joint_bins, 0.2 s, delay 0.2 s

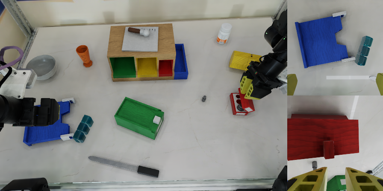R joints -7 112 85 -81 -20 78, 297 -282 83, -25 39 -89, -97 -9 24, 19. L joints 3 51 54 -68 0 5, 199 315 181, 41 3 -91, -1 -100 -4, 93. Camera -41 14 619, 54 4 -84, -1 -100 -5

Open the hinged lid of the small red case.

147 118 117 142 148 151 50 128 128 128 128 128 128 255
